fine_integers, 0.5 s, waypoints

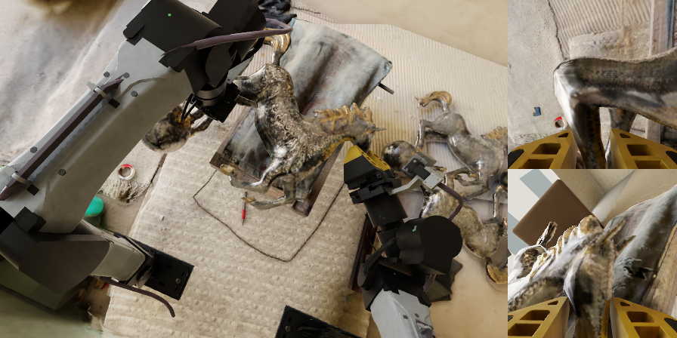R 362 -118 310, 79 61 -6, 42 -61 -67, 27. L 356 182 320, 24 24 -94, -16 -94 -29, 20. Camera 144 5 782, 24 10 -97, 37 -93 0
36220,-11792,30995,-18096,779,-13007,2689,35612,18186,32036,-28397,2793,-3131,2029

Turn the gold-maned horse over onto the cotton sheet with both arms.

32653,2940,38336,-18778,-3048,-16248,51,33383,31746,30817,-30476,2122,-8113,0
